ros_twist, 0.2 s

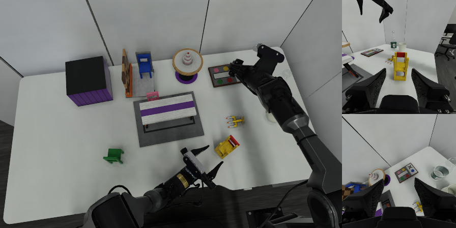R 480 -274 238, 74 -7 -67, -36 -89 -29, 76. L 238 -149 89, 50 -85 -18, -86 -51 0, 65. Camera 109 12 860, 36 -4 -93, -12 -99 0

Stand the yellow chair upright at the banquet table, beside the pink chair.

right_twist: {linear: {x: 0.000, y: 0.000, z: 0.000}, angular: {x: 0.00, y: 0.00, z: 0.00}}
right_gripper: {position: 0.077}
left_twist: {linear: {x: -0.003, y: -0.001, z: 0.001}, angular: {x: 0.00, y: 0.00, z: 0.00}}
left_gripper: {position: 0.065}
